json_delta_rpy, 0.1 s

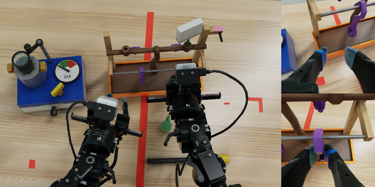R 380 -90 119, 85 11 -51, 12 -99 0, 7. L 315 57 110, 91 -18 -38, -20 -98 -1, 27. Camera 54 -15 910, 33 2 -94, 6 -100 0

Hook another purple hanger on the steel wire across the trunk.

{"right": {"position": {"x": 1.4, "y": 0.2, "z": -2.2}, "grip": 0.00}}
